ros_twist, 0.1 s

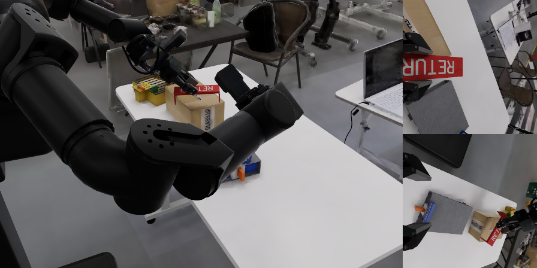R 436 -180 232, 0 70 -71, 94 24 24, 68. L 485 180 185, 70 -27 -66, -42 -90 -8, 44. Camera 39 -869 761, 34 75 -56, 91 -42 0

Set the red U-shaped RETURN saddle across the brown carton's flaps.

right_twist: {linear: {x: -0.002, y: 0.003, z: 0.003}, angular: {x: 0.00, y: 0.00, z: 0.00}}
right_gripper: {position: 0.068}
left_twist: {linear: {x: 0.045, y: 0.119, z: 0.000}, angular: {x: -0.15, y: 0.12, z: 0.64}}
left_gripper: {position: 0.026}
